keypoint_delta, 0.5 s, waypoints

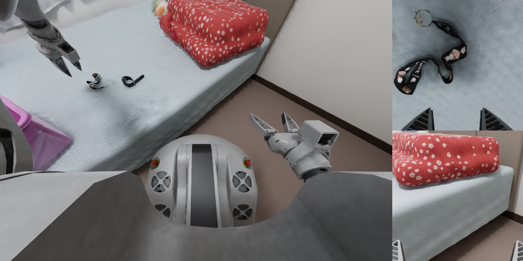R 282 361 252, 0 34 94, 100 -1 0, 119. L -658 373 555, -43 88 19, -41 -1 -91, 51. Base. Head 0 62. Camera 482, 0 89 46, 100 0 0

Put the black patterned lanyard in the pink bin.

R500500500 L503511513495498498499497506 E500499
